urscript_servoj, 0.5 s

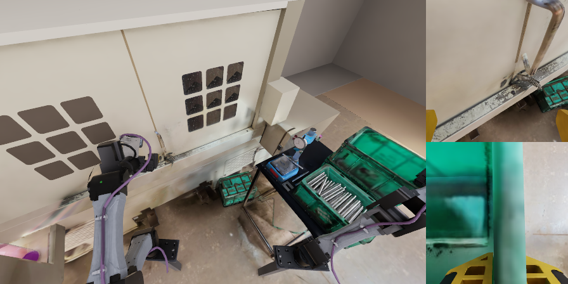R joints -65 121 130 -70 -5 -8, 224 -762 245, 28 -41 -87, -82 -57 0, 10. L joints 18 52 64 -48 14 11, 272 356 310, 82 1 -57, 0 -100 -1, 93. Camera -123 56 858, 66 3 -75, 5 -100 1
servoj([-1.1353, 2.1051, 2.2711, -1.2203, -0.0862, -0.1479]) # right
rq_move(228) # right
servoj([0.3128, 0.9057, 1.1249, -0.8440, 0.2492, 0.1934]) # left
rq_move(0) # left

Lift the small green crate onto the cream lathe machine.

servoj([-1.1343, 2.0696, 2.3442, -1.2378, -0.1469, -0.1230]) # right
rq_move(255) # right
